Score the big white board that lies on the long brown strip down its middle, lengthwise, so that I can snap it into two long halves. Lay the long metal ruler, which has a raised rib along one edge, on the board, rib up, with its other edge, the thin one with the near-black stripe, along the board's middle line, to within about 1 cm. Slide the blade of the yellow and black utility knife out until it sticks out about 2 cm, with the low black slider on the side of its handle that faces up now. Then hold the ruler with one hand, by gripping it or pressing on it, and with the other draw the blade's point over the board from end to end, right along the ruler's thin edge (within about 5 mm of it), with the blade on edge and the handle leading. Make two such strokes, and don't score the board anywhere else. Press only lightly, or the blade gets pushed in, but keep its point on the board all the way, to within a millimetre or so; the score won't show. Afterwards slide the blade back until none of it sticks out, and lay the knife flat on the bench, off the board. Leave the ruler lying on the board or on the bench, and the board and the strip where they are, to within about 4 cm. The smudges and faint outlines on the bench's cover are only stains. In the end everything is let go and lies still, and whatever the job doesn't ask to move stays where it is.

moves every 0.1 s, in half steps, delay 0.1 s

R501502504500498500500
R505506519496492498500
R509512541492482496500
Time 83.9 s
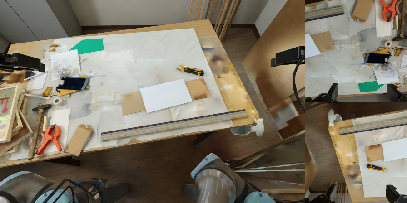C563 R589585324501587549400501501088 L405586323502587549400501502087

R513522569487470493500
R515536600483458491500
R513556633477446487500
R505582664475436484500
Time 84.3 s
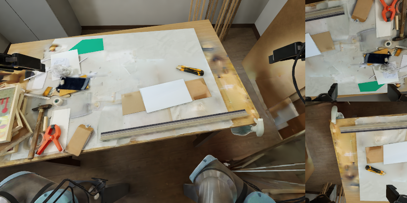C563 R590587331498589545401503490088 L405586323502587549400501502087

R489610692471426482500
R465642714470418481500
R464620671476436486500
R442644678476432483500
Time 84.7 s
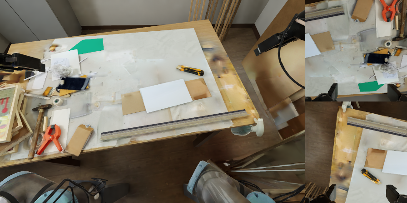C563 R590599352493594533408506462088 L405586323502587549400501502087

R417670682476428483500
R429640645480442485500
R404670652478434485500
R381694652476430483500
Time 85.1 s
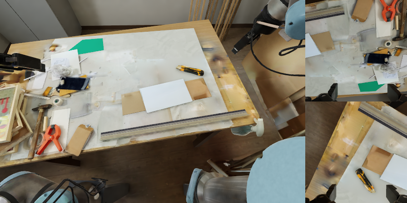C563 R582616373492597521422507437088 L405586323502587549400501502087

R399660618482444486500
R379684618482440486500
R366696608482440486500
R391658581486452488500
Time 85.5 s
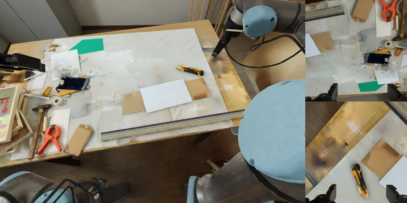C563 R569637388494599511441505419088 L405586323502587549400501502087

R383666572486452488500
R386660559486454488500
R393650549489458489500
R412624536491466492500
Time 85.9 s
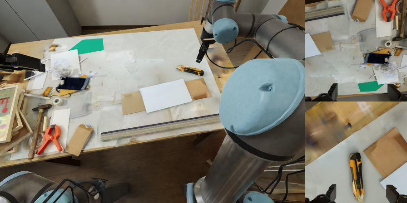C563 R556657398497600504459502409088 L405586323502587549400501502087

R439586523493476495500
R463552514496486495500
R481528508498492497500
R491512505
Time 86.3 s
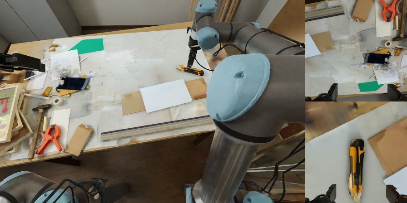C563 R547669401500600500470500405088 L405586323502587549400501502087

R495506504
R497502502
hold
hold
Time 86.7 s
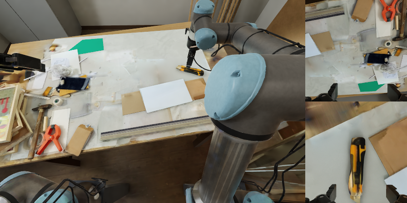C563 R546670402500600500471500404088 L405586323502587549400501502087

hold
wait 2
R507510499501502502472
R513520500501504502472
R517528499501504502472
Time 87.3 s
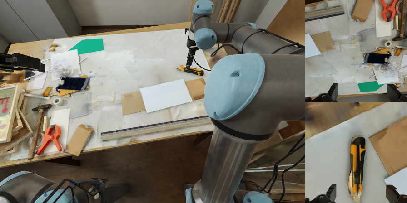C563 R546670402500600500471500404088 L405586323502587549400501502087

R522536498500506500490
R522540498500506500486
R524542499500506500500
R524542499
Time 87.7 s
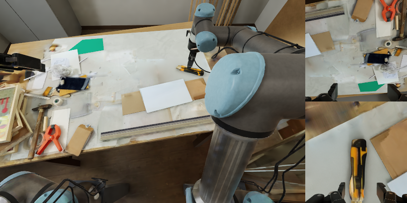C563 R548674402500600500470500405060 L405586323502587549400501502087

R524542499500506500500
R522544498
R519544498
R514546499
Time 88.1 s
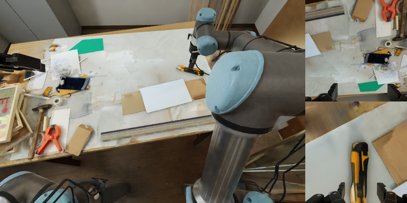C563 R551679402500600500468500405060 L405586323502587549400501502087

R510546500
R507548499
R504548499
R504538499
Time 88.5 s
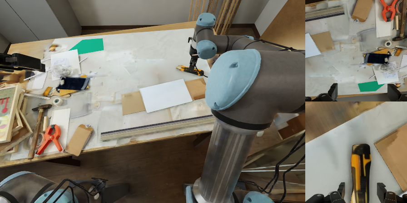C563 R552684402500600500467500406060 L405586323502587549400501502087

R502526499
R502516499500502500460
R502508499500502500460
R502506499500502500460
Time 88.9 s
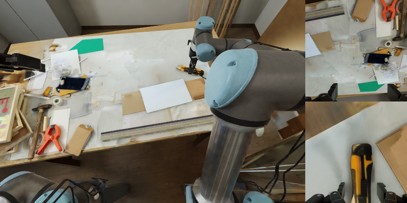C563 R552688402500600500467500406060 L405586323502587549400501502087

R502504499
R502502499500500500460
R502502499498500501460
R502502499498500501460
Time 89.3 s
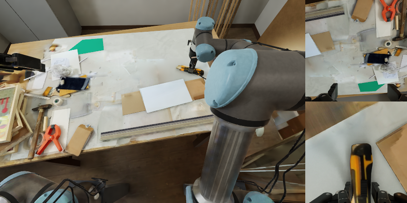C563 R552688402500600500466501406041 L405586323502587549400501502087

R502502499498500501460
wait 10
R500490497
R500480497
R499468498500508500490
R496458498500516500490
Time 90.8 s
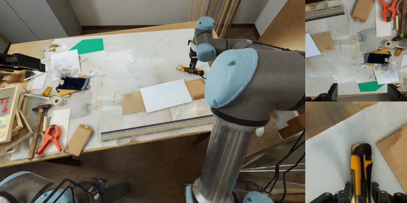C563 R552688401500600500466500406041 L405586323502587549400501502087

R492448503502528499490
R490446503502538499490
R487446503502546499490
R486446501502550499490
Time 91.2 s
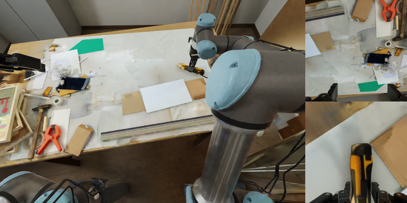C563 R552683401500600499457499410041 L405586323502587549400501502087

R486446501500554500490
R486446501500554500490
R488456501500542500490
R491466502501528502490
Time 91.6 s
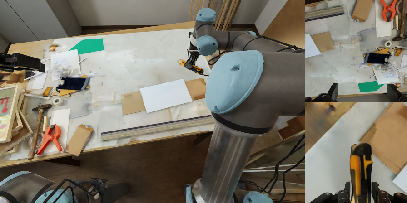C563 R551678401500600499438499421041 L405586323502587549400501502087

R494476502503516500490
R496484501503508500490
R497488502
R497490502
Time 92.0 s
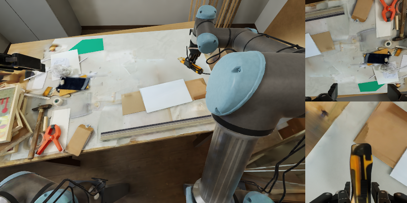C563 R550675401500600500431500428041 L405586323502587549400501502087

R496492501
R497494500
hold
hold
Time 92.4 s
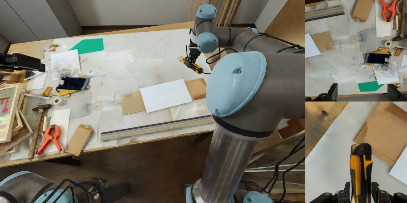C563 R550674401500600500430500428041 L405586323502587549400501502087

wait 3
R498502501
R494502502500504500490
R485502504500508500490
R474504505500516500490
R461504508500522500490
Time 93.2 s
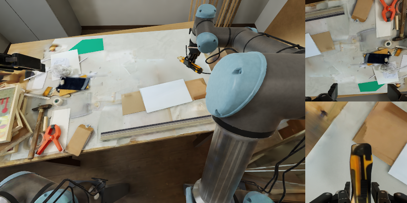C563 R549674401500600500430500429041 L405586323502587549400501502087

R448504508498528501490
R436504510498534501490
R426504510498540501490
R415504508500546500490
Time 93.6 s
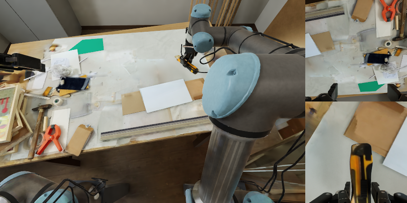C563 R543674402500600500423500437041 L405586323502587549400501502087

R405506509499552498490
R397506508499556498490
R388506507499560498490
R381506504500562500490
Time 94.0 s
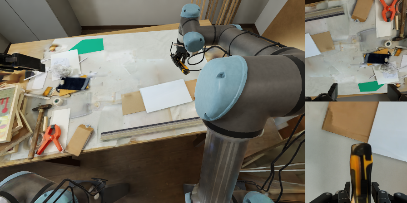C563 R532675403500600500411500454041 L405586323502587549400501502087

R376506501500564500490
R371506497500568500490
R365508494500570500490
R362508489500570500490
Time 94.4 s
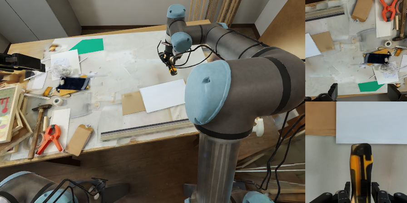C563 R517675403500600500402500479041 L405586323502587549400501502087

R359508486500572500490
R360508483500572500490
R361508479498572501490
R362508476498570501490
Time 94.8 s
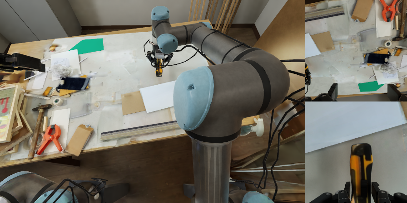C563 R501676402500600501400500508041 L405586323502587549400501502087

R365510474498568501490
R368510471500566500490
R373510468499564498490
R380510467499562498490
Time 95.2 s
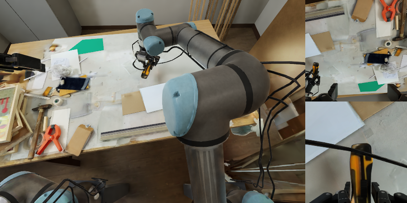C563 R484676399500600500407499536041 L405586323502587549400501502087

R387508467499558498490
R396508468500554500490
R404508469500550500490
R415508470500544500490
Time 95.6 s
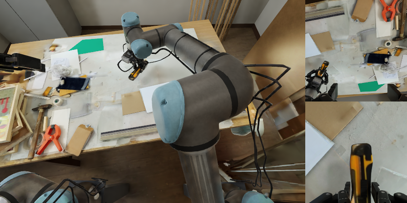C563 R471677395500600500418500558041 L405586323502587549400501502087

R425508473500538500490
R437506475500532500490
R450506481500526500490
R464504487500518500490
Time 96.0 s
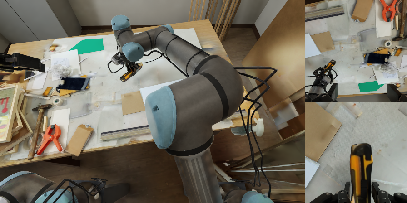C563 R461678392500600500429500570041 L405586323502587549400501502087

R478504492499512498490
R488504494499508498490
R493504498
R497504500
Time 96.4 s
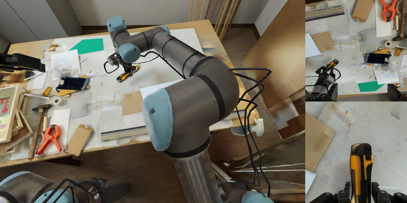C563 R458678390500600500433500575041 L405586323502587549400501502087

hold
hold
hold
hold
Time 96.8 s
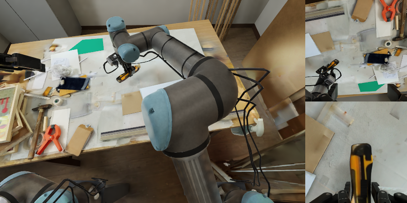C563 R457678390500600500434500575041 L405586323502587549400501502087

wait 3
R500510500501510502490
R500522500501524502490
R500532500501534502490
R502542499500542500490
R502546499498538501490
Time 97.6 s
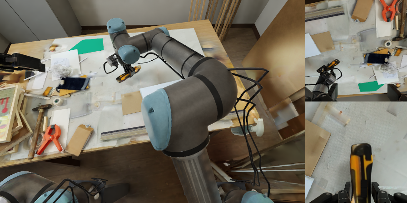C563 R457680390500600500440500580041 L405586323502587549400501502087

R502548499498532501490
R502538499500522500490
R502530499500514500490
R500524500500508500490
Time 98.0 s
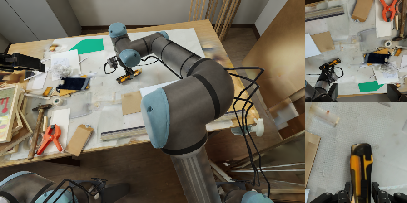C563 R457685390500600500452500588041 L405586323502587549400501502087

R500516500
R500512500
R502508499500502500521
R502506499500500500521
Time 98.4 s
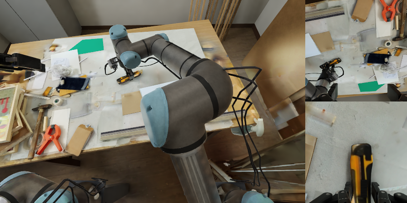C563 R457687390500600500454500589041 L405586323502587549400501502087

R502504499500500500521
R502502499500500500521
R502500499500500500518
hold
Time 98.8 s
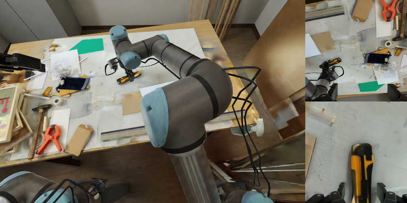C563 R458688390500600500454500589061 L405586323502587549400501502087

hold
hold
R498496501
R498496501
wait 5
R500488500500500500526
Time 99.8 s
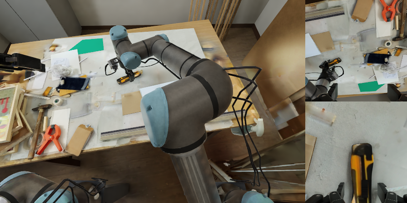C563 R458688390500600500454500589062 L405586323502587549400501502087

R500476500500500500526
R502466499500500500526
R502460496500500500526
R505456493500500500513
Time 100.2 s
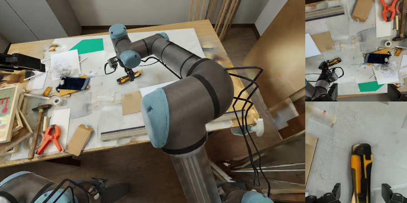C563 R458685390500600500454500589081 L405586323502587549400501502087

R508456491
R510456487
R513458484
R512470486
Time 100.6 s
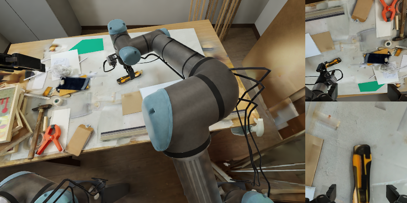C563 R458680389500600501454499589088 L405586323502587549400501502087

R510482490
R508490494
R505498496
R505502496
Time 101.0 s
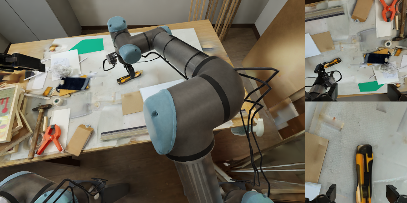C563 R459676388500600501454499589088 L405586323502587549400501502087

R503502498
hold
hold
hold
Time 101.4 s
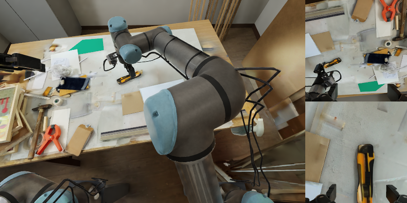C563 R460676388500600500454500589088 L405586323502587549400501502087

hold
R507500499498500501500
R528494493497502502500
R562486482492504506500
R601474466487506510500
R640466445484510515500
R672458421480512520500
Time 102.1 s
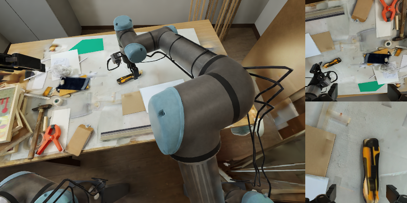C563 R466675386498600497455502589088 L405586323502587549400501502087

R695456392480514526500
R707456362479516532500
R659466385484514525500
R657470363485516530500
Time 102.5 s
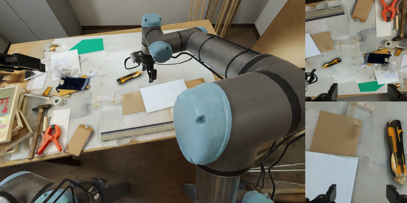C563 R489670375488599489460505592088 L405586323502587549400501502087

R647476341485518532500
R648482312486520537500
R636488288488524540500
R615498277491526543500
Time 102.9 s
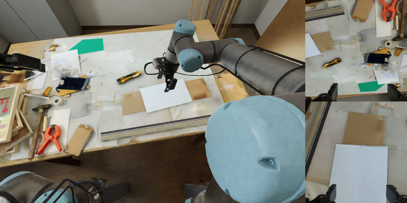C563 R508667356475595484466507594088 L405586323502587549400501502087

R588506278495526542500
R561516289498526542500
R537522311501524537500
R519524337503522533500
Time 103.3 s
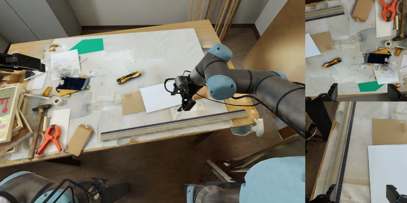C563 R520667330457589485475504597088 L405586323502587549400501502087

R507524370503518526500
R500520406503514520500
R497514441503508513500
R497508467501506507500
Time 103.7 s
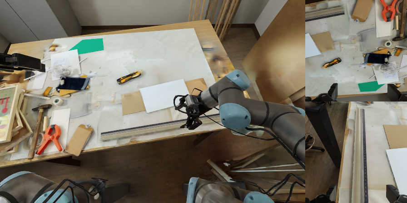C563 R522670313446583490483501598088 L405586323502587549400501502087

R498504484
R498502494
hold
hold
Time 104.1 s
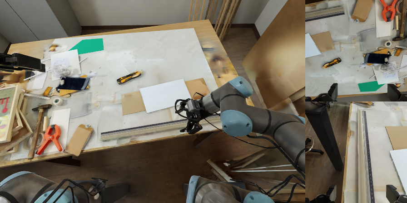C563 R522670310444582491484500599088 L405586323502587549400501502087

hold
L502502503
L507504509499496496500
L516510523500490490500
L527516537498484484500
L538524554496476475500
L547534570494468469500
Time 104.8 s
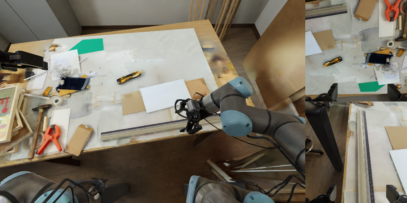C563 R521670310443582491485500599088 L407587325503587549400505499087

L557542585492460461500
L564552597491454456500
L571562610489448450500
L577574617485444446500
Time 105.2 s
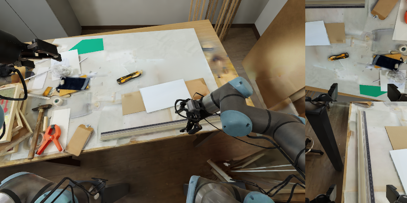C563 R521670310443582491485500599088 L413591335509588547403519483087

L579584623483440442500
L582594627479436438500
L581604629475432436500
L580614628472430433500
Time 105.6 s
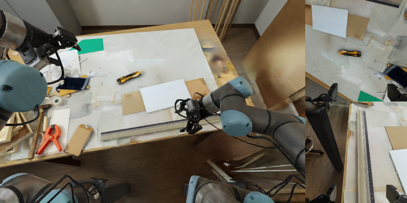C563 R521670310443582491485500599088 L423600349519588545417539459087

L579624626470428432500
L575632621467428432500
L570640615464428432500
L566644606461428431500
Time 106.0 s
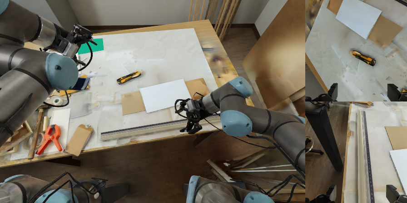C563 R521670310443582491485500599088 L433615365530586541447551433087

L561648597458428434500
L555648586456430435500
L549648576456434438500
L544646562456436441500
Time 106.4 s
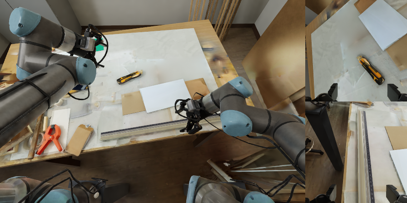C563 R521670310443582491485500599088 L440632377542582538484548414087

L538642552455440443500
L533636542455444446500
L528628532456450451500
L524618524459454454500
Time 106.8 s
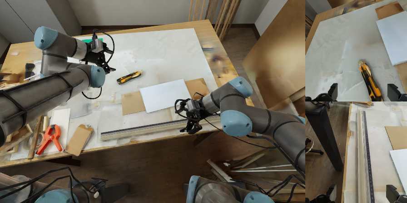C563 R521670310443582491485500599088 L445649384552577536517532407087

L518608516462460458500
L516594510467466465500
L512580506472472471500
L508564504477478477500
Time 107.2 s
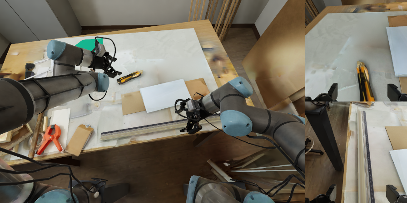C563 R521670310443582491485500599088 L448662387560573533537512408087

L506546501482484484500
L503530500489490489500
L500518500493494495500
L500510500
